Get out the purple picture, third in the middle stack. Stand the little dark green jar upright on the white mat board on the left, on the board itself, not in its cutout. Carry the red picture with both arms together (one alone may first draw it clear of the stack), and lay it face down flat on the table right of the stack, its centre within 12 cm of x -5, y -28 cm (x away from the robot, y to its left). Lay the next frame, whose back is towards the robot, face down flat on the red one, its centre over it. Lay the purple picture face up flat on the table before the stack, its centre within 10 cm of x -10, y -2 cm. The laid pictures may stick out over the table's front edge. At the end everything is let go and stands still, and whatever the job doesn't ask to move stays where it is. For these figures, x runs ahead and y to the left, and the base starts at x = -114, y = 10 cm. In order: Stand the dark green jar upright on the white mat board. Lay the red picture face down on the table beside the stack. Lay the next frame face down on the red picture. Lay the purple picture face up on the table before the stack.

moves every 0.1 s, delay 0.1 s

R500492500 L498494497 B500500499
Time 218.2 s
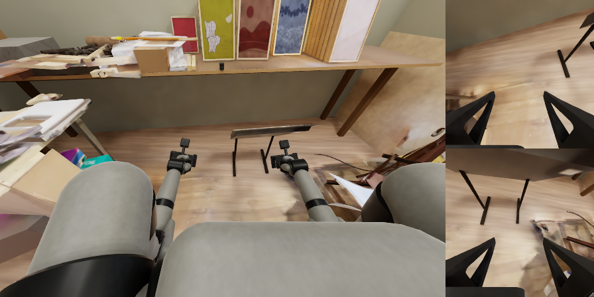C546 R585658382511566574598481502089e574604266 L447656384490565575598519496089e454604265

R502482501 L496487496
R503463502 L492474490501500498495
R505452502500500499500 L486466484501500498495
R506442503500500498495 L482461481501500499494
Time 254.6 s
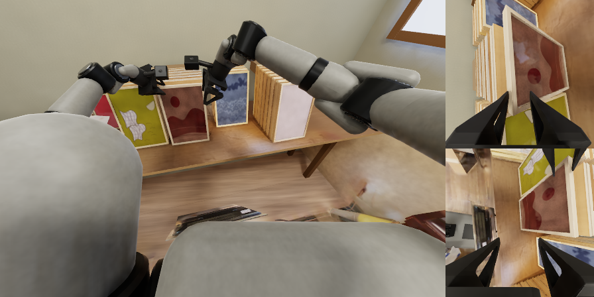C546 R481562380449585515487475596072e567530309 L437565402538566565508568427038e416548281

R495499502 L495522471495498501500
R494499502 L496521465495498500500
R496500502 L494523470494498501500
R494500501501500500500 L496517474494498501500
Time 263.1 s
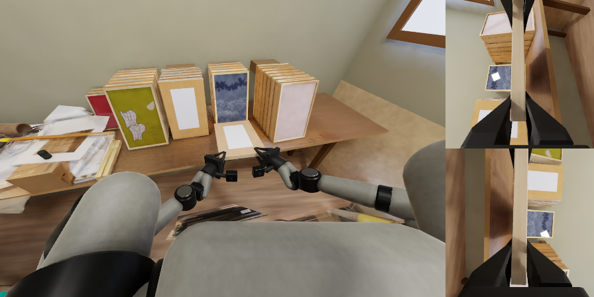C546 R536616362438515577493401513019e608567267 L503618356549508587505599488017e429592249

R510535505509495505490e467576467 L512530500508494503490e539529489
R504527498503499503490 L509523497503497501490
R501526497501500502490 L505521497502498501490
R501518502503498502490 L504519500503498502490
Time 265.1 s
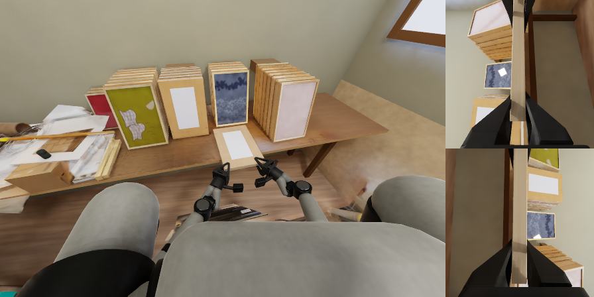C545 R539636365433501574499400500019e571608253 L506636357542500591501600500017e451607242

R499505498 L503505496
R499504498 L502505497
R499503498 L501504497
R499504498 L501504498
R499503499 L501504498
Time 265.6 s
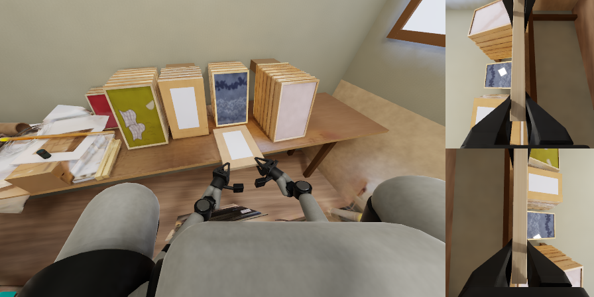C545 R539636364433501574499400500019e571608253 L506636357542500591501600500017e451608242

R499502499 L500504499
R499502499 L500504499
R499502499 L500503499
R499502499 L500503499
R499502499 L500504499
R499502499 L500504499
R499502499500499500540 L500503499500500501540
R500502499500499500540 L500503499500500500540
R500502500500500500536 L500502499500501500537
R502497502501500500515 L500494503502501500517
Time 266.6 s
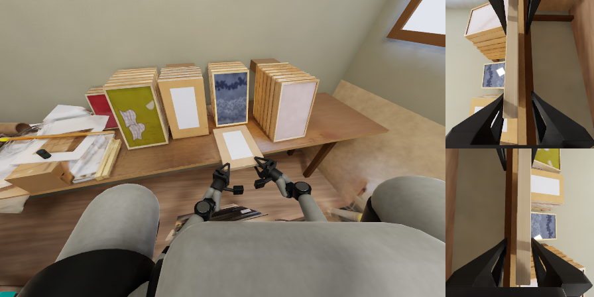C545 R539637363433502574498400501057e571608253 L506640355542502591500600497055e452608241

R502496503 L501492504
R502497503 L501494503
L500497502
hold
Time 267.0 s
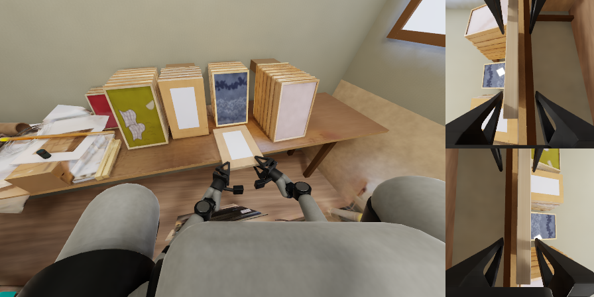C545 R539637364432502574498400501058e571608252 L506639356542502591500600498059e451608241

R502501495 L502499495
R503502490 L503500490
R507502479 L505502478
R510503469 L506507467e505501469
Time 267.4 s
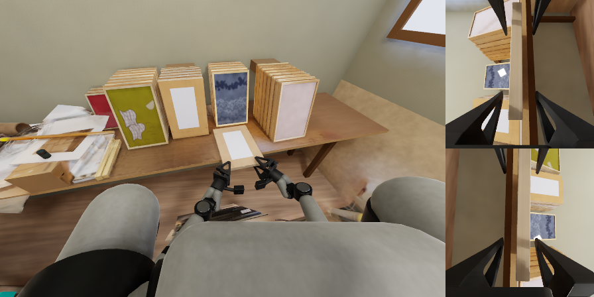C545 R539637360432502573497400500058e572608249 L508637353543500590501600500059e451607238

R514504469499502500500 L506505460e504500463
R517503474 L506500460
R511500486 L502499476
R512499493498502498500 L497488488498498501500
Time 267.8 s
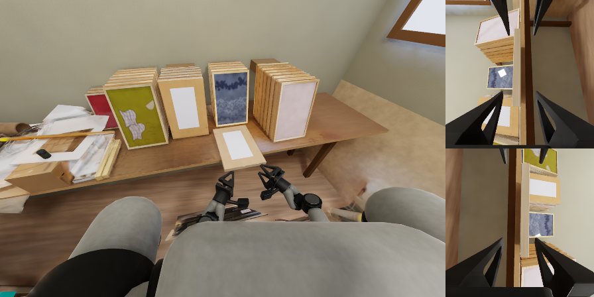C545 R545639350433504574497400503058e573609239 L510637339543501590501600499059e451606227

R515495497497504498500 L494472493497498501500
R513497498497503498500 L495475495
R510501496497502498500 L491485502496499501500
R509501497497503498500e493503492 L486485511494498502500
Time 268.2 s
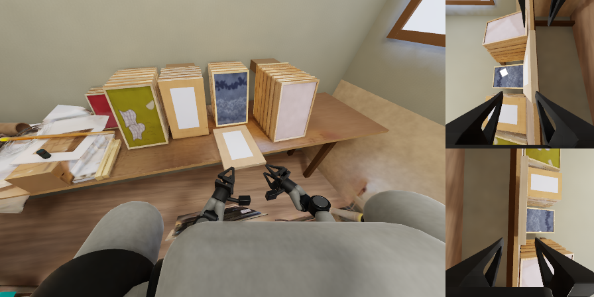C545 R549637349436507577496400505058e573608236 L509628338543504590500600495059e447604224

R513498498497504498500e492503492 L483470517496498502500
R507498500498503499500 L487479513498498502500
R505498500498502499500 L487484514497498502500
R509498500497503498500 L483484519495497502500
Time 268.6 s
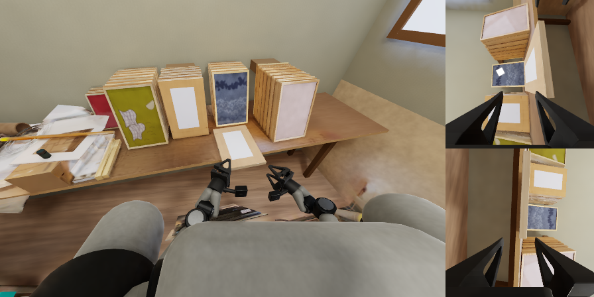C545 R553637349439511579493401509058e572609234 L505619343541510591498600490059e443603225

R511497500497504498500 L479479524494497502500
R507499499497503499500 L485480520497498501500
R507499500497503499500 L485484519497498501496
R510498501497504498500 L482486522494497502500
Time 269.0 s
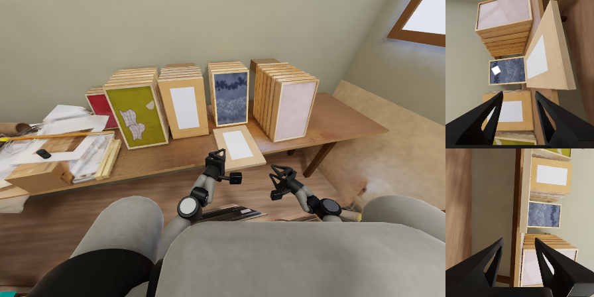C545 R556636348442516580491401513058e572609232 L499612351539516591497599483058e440602230

R511497501497505498500 L478481527494496502500e486495523
R507498500498504499500e493502496 L484481520498497501500e487495519
R508499500498504499500 L484486520496497502495
R510499501497504499500 L481488522493496502495
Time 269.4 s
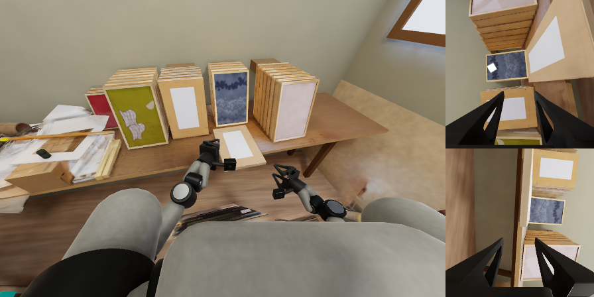C545 R560636348447519582490402516058e571609230 L493607359536524590496597476053e437601237

R511497501497504499500 L476482528494495502500
R507498501498503499500 L483483521497497501500
R508498501498504499500 L484486520495496501495
R512499501498505499500 L480487524492494502495
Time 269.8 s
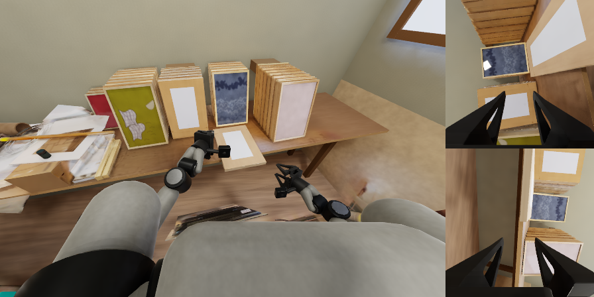C545 R562635349450523584489403520058e570609229 L487601368532532589494595469048e435600245

R514498501497505498500 L476482529492493502500
R509499501498503499500 L481485522496495501500
R509497501498504499500 L482488520495495501495
R512498501498505499500 L479490523491493501495
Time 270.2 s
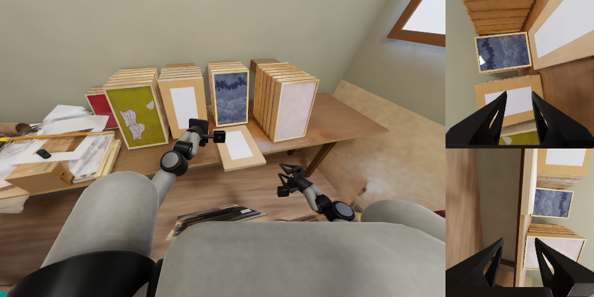C545 R566634349454526585488403523058e569609228 L481595377525540588493592460043e434597254

R515497501498505499500 L474484528491491501500
R510499500498503500500 L482482521495494501500
R511498500498504499500 L483486519494494501500e496487524
R514499500498505499500 L479487521491492500500
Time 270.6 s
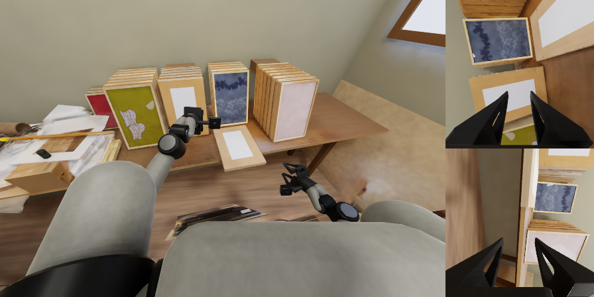C545 R570634349458529586488404526058e569609227 L473590385516550585495587451040e434593264

R517498501498505499500 L475482526490490501500
R511499501498503500500 L486483518494494500500
R511499500499503500500 L487484517494494500500
R514499500499504499500 L483486519491492500500
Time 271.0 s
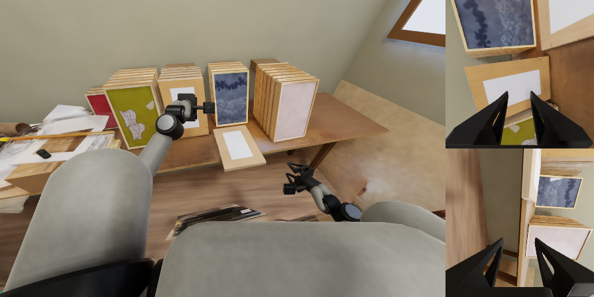C545 R575633349462530587489405528058e569609227 L466584393508559580499581441040e433587275

R518499500498505499500 L478481524490490500500
R512499500498503500500 L487479517495494500500
R511498500 L489482517495494500500
R513499500499502500500 L486485520492493500500
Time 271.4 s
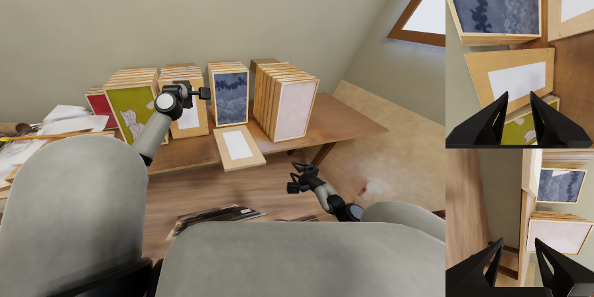C545 R580632349466531589490405529058e569609227 L460577401499567574504574433040e435578285

R517500499499503499500 L482480524491492500500
R512501500 L489476517496494500500
R511500500 L493480516497496499500
R510499500499501500500 L493489515496497499500
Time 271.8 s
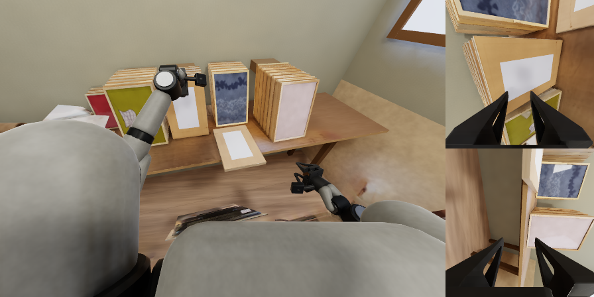C545 R584632348468532589490405530058e571608227 L454569409493573569510569428040e437569294

R511500499 L492490515496496499500e504475515
R508501500 L496486513498498499500e503476513
R508501500 L496486511499498500500
R506500500 L495492508
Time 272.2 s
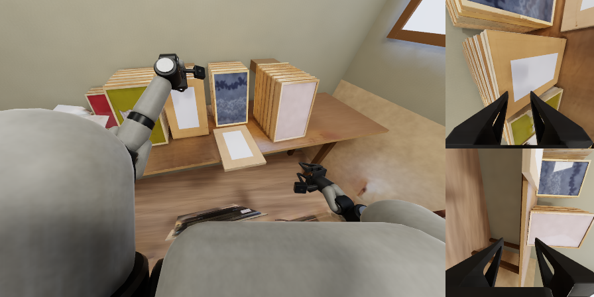C545 R587632348469532589490405531058e572608227 L452566413491576565512565425040e439562298

R505500500 L499495506499499500500
R504500500 L499496505
R505500500499501500500 L498495506499499499500
R505500500 L498496506
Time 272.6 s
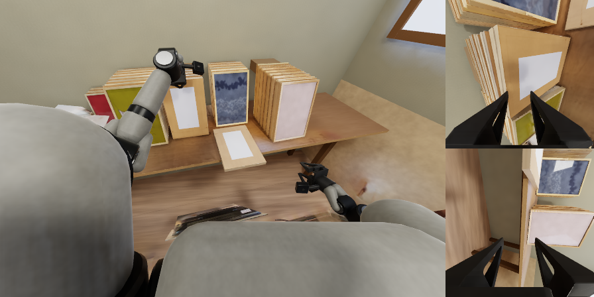C545 R589632348469532589490405531058e573608228 L451564416490577563513564424040e441558301

R505500500e505498497 L498495506e501487504
R505500500e506498497 L498495505499499500500e500487503
R503501500 L499496502
R502502500 L497500500
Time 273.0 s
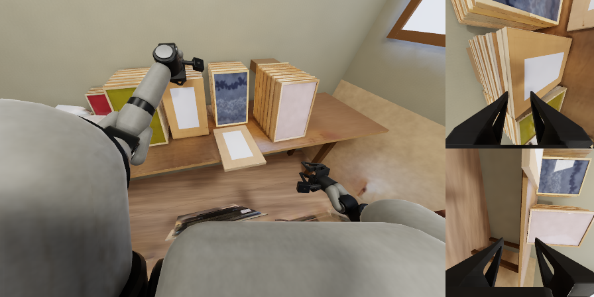C545 R590631348469533589489406531058e574607227 L451562418490577563513564424040e442555302

R502502500 L498503499
R501501500 L499503499
R501500500 L499503499
L499503499
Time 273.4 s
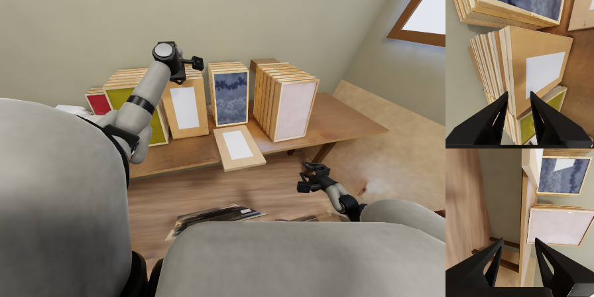C545 R590631348469533589490406531058e574607227 L451561418490577563514564424040e442554302

L500503500
hold
hold
hold
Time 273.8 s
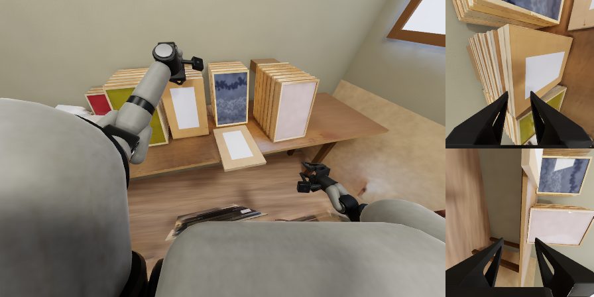C545 R590631348469533589490406531058e574607227 L450562418490577563514564424040e442554302

hold
L499504503
L499507506
L499512510501499500500
L502513513502499500500
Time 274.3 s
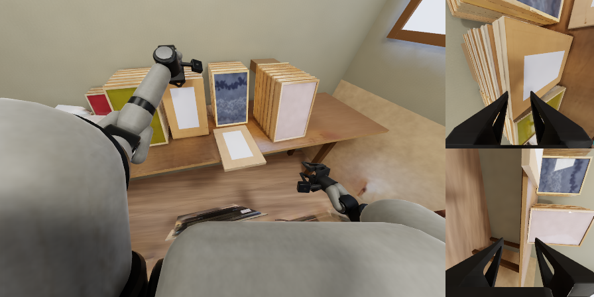C545 R590631348469533589490406532058e574607227 L449566420489578562516563424040e443554303

L502515511
L503517507
L503517503
L501521501
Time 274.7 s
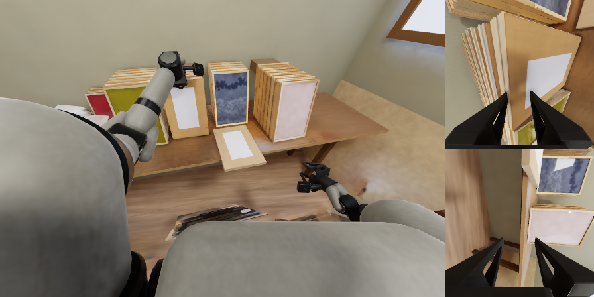C545 R590631348469533589490406532058e574607227 L450568423488575564516566426040e445555304

L501520496
L501520492
L504519482497500499500
L506518474496500499500
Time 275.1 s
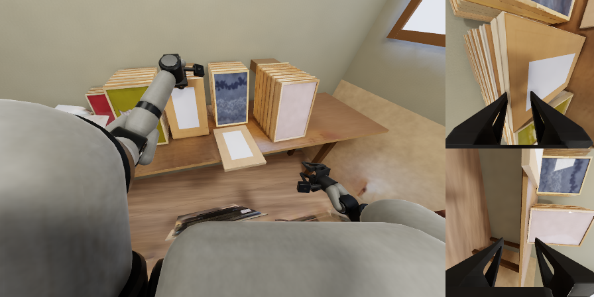C545 R590631348469533589490406532058e574607227 L450568422488574566516567428040e444557303

L507520466495500499500
L508520462495500499500
L509523459495501500500
L509525459494501500500e474509476
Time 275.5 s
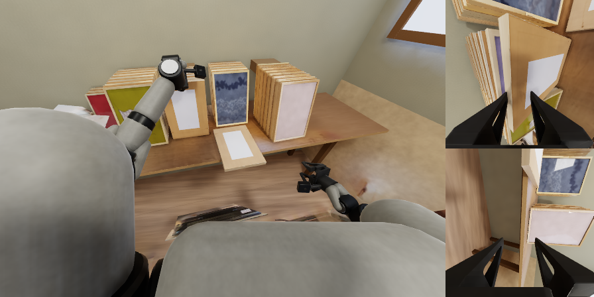C545 R590631348469533589490406532058e574607227 L453566409488573567516568429040e436562296

L506526471494501499500e481503483
L504520475493501499500
L504515473494500499500
L504509479494500499500
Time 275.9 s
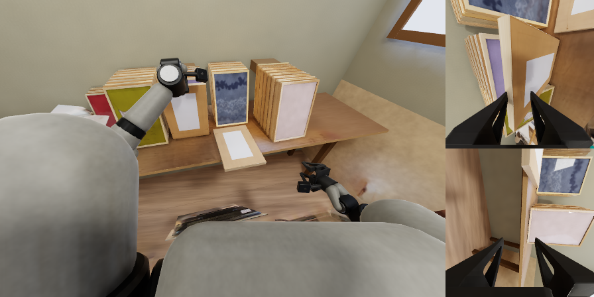C545 R590631348469533589490406532058e574607227 L456566399488574566516567428041e430561291

L501502489496500500500e490486496
L500503495497500500532e493487498
L499503498498500500532
L498502500500500500520
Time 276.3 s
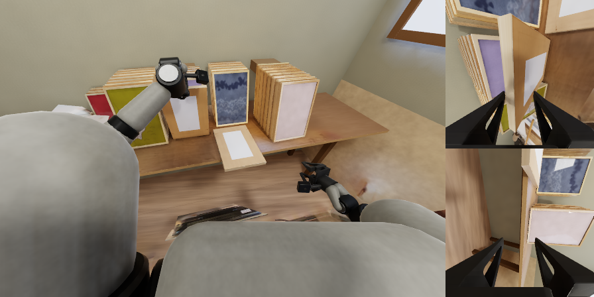C545 R590631348469533589490406532058e574607227 L456566396488577563516564425068e427559290

hold
hold
hold
hold
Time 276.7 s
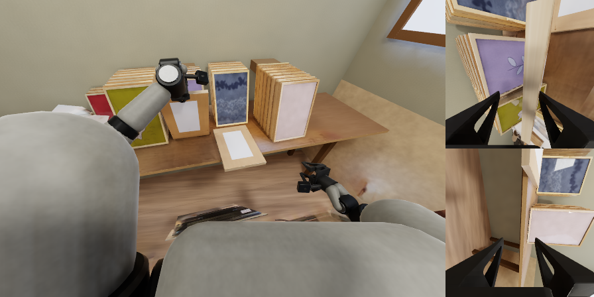C545 R590631348469533589490406532058e574607227 L456567396488577563517564425071e427559290

L500501500498500500493
L500503499495499500493
L500505498489498500489
L502505498486498500494e504467511
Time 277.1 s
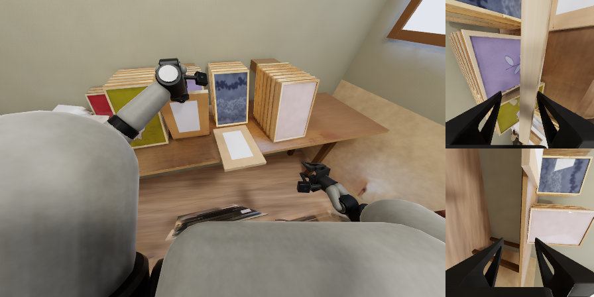C545 R590631348469533589490406532058e574607227 L455570395487582556518557420061e427555291

L503503498484498500489e506461513
L501499498484498501493
L498498499485498501492
L504501499485499501500
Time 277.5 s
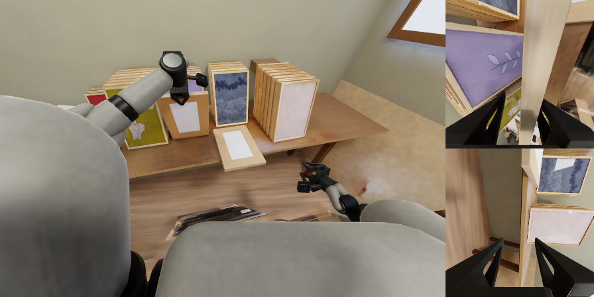C545 R590631348469533589490406532058e574607227 L454572394485593535521537410049e430544295

L507504499488500501500e514473510
L507501500492501500500e511475506
L503493502498501501460
L502493503501501501460
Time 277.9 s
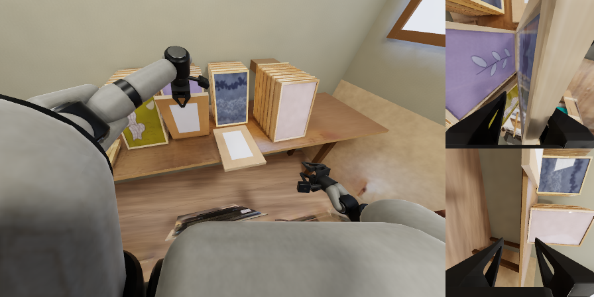C545 R590631348469533589490406532058e574607227 L455575393484596522521525406032e434538298

L503496502501501500468
L503498501500501500483
L503498501500501500483
L503499501500501500483
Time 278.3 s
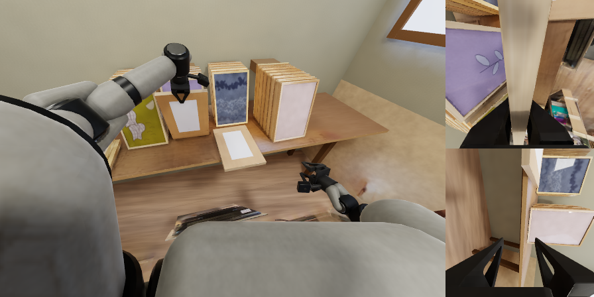C545 R590631348469533589490406532058e574607227 L455574393484596522521525406018e434537298

L503495499
L502492497
L501484493
L502478491e496473493
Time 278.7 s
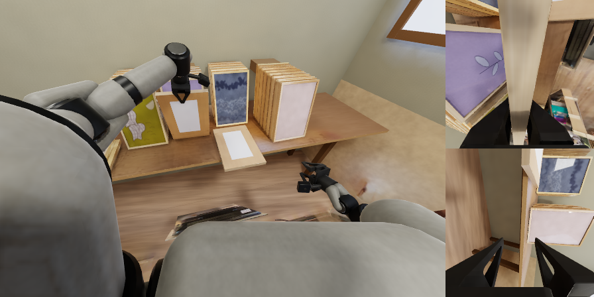C545 R590631348469533589490406532058e574607227 L456574392485597521520524405018e435536298

L500477493e497469493
L496474499504498501490
L493481502504497501490
L494492501502498501490
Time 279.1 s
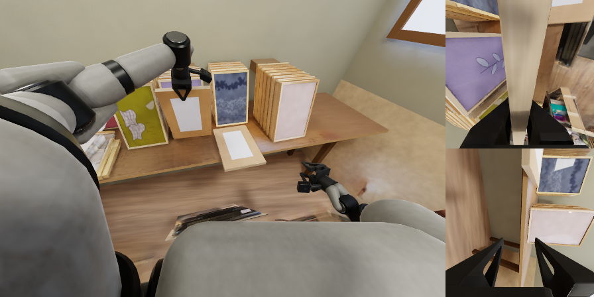C545 R590631348469533589490406532058e574607227 L458568389485597521519523405018e434529297

L496497501
L496496501
L497495501
L497495501
L496495501
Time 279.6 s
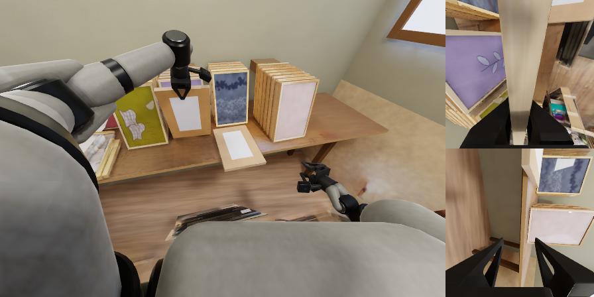C545 R590631348469533589490406532058e574607227 L458568389485597521520524405018e434528296

L497496501
L499497501
hold
hold
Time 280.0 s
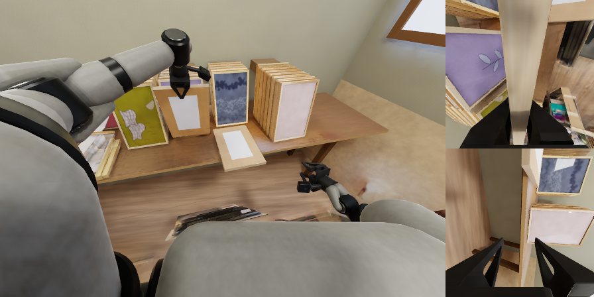C545 R590631348469533589490406532058e574607227 L457567389484596522520525405018e434527296

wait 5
L502498495499498499490
L503494491497496498490
L507490484494491495490
L510488480491488493490e514465497
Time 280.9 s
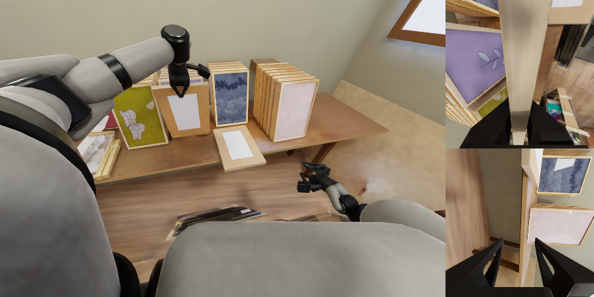C545 R590631348469533589490406532058e574607227 L458564386486598517528521406018e435523296

L511485481490486492490
L512483484491486492490
L514484486492487490490
L514488485491487489490
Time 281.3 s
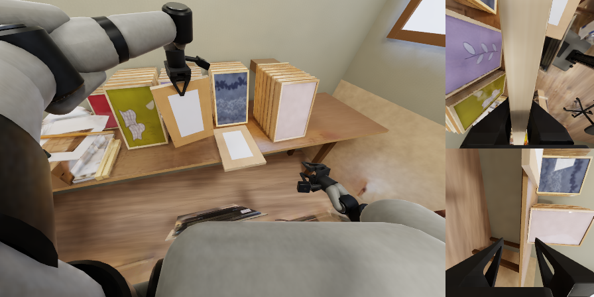C545 R590631348469533589490406532058e574607227 L461560379495600503546505411018e441512295

L513492485490486489490
L513494485491486489490
L514495487492487488490
L514496487492487487490e522487498
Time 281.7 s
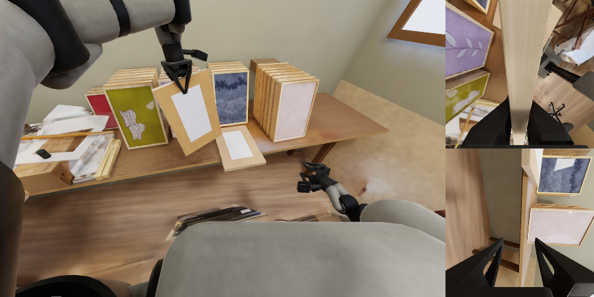C545 R590631348469533589490406532058e574607227 L466556373514598490563483424018e450503294

L512499487492487487490
L512501488493487487490
L513506487492487486490
L512510485492487484490
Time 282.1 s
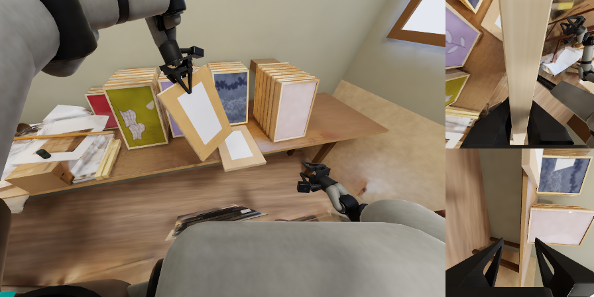C545 R590631348469533589490406532058e574607227 L472555368534593485571464440018e453501293

L511516485492488483490
L507521485493488483490e481508496
L508528485492489483490e478512496
L510529485493489483490
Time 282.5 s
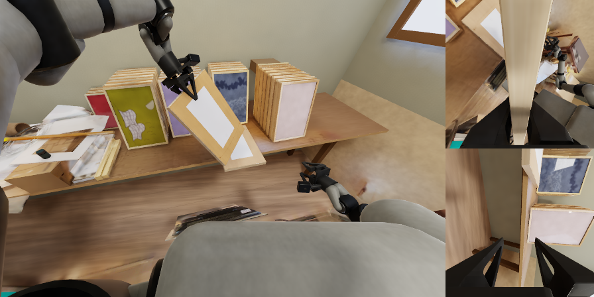C545 R590631348469533589490406532058e574607227 L477561363556581484569443456018e446504292

L508533486494489483490
L509537484493489482490
L504529489495493488490
L504527491496493489490
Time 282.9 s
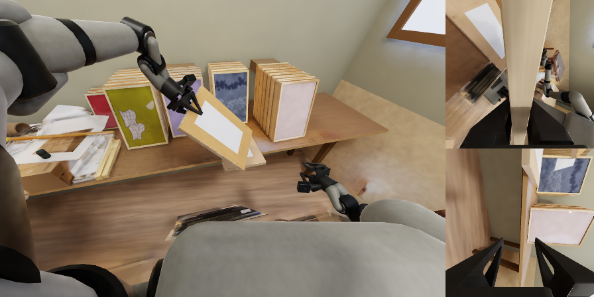C545 R590631348469533589490406532058e574607227 L479573358572568488563428470018e436511290

L509529491497491487490e486513492
L510527490496492487490e488513493
L507531490496490489490
L509532492497487487490
